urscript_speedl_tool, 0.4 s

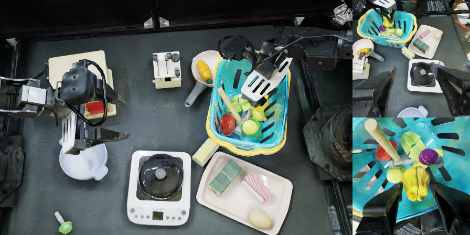R 200 761 384, -2 100 -1, 65 2 76, 43. L -109 595 256, 81 58 7, 9 0 -100, 58. Camera 890, -1 92 40, 100 1 0

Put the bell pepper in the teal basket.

speedl(in_tool([-0.001, 0.002, 0.039, -0.01, 0.00, 0.00]), a=5) # right
rq_move(183) # right
speedl(in_tool([-0.001, 0.000, 0.001, 0.00, -0.01, 0.00]), a=5) # left
rq_move(0) # left
